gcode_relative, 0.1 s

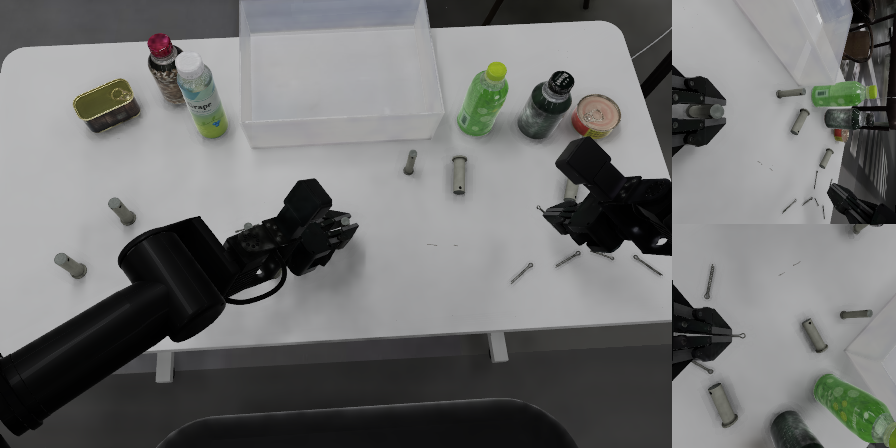R 466 -325 82, 37 29 -88, 77 -63 12, 2. L 461 -2 53, 48 -67 -57, -82 -58 0, 14. Camera 143 11 846, 38 0 -93, 1 -100 0

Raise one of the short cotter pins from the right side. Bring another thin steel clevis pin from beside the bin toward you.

T1 G91 G1 X-1.7 Y16.2 Z1.9 A-0.5 B-2.5 C4.6 S0.0
T2 G91 G1 X-0.2 Y-0.4 Z-1.6 A0.0 B0.0 C0.0 S0.0
